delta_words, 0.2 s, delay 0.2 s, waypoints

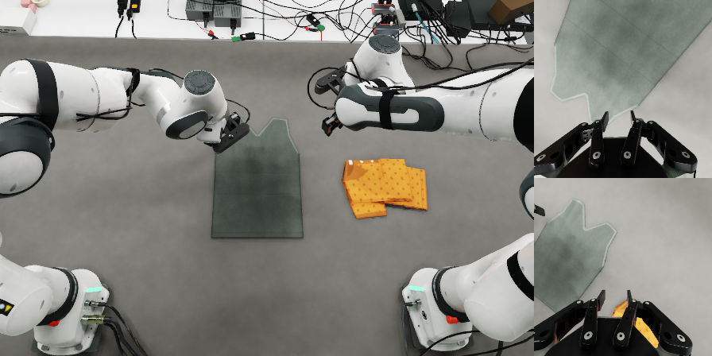R 235 864 532, -9 100 0, 80 7 60, 49. L -115 945 540, 6 99 14, -79 13 -60, 50. Camera 1023, 3 92 39, 100 -3 0

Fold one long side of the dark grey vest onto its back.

R right 53 up 26 near 56 tipnear 1 cw 14 tipright 5 open 1 L left 15 up 8 near 50 tipaway 5 cw 16 tipleft 5 close 1
